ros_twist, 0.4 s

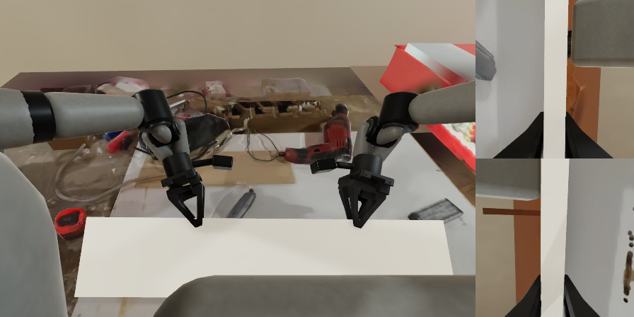R 300 -176 79, -83 31 -46, 49 3 -87, 17. L 299 137 84, -78 -37 -50, -53 -3 85, 17. Base. Camera 64 59 498, 70 0 -71, 0 -100 0

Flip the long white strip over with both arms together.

right_twist: {linear: {x: 0.000, y: 0.000, z: 0.000}, angular: {x: 0.00, y: 0.00, z: 0.00}}
right_gripper: {position: 0.000}
left_twist: {linear: {x: 0.005, y: 0.002, z: -0.003}, angular: {x: 0.01, y: -0.03, z: -0.01}}
left_gripper: {position: 0.000}
cmd_vel: {linear: {x: 0.000, y: 0.000}, angular: {z: 0.000}}
